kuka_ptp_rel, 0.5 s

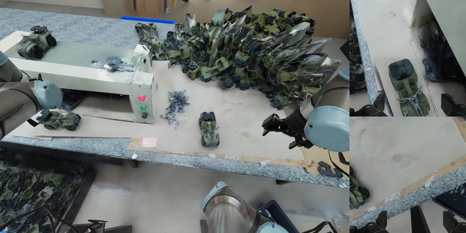R joints 44 -117 125 -98 -90 169, 300 -425 241, 0 0 -100, -58 -81 0, 88. L joints 91 -87 114 -130 -75 -240, 526 516 200, 22 25 -94, 88 -47 8, 88. Camera 89 -30 753, 54 -5 -84, -5 -100 3

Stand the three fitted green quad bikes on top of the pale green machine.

L: PTP_REL {A1 -4.14, A2 3.44, A3 4.87, A4 -7.07, A5 2.91, A6 -14.68}
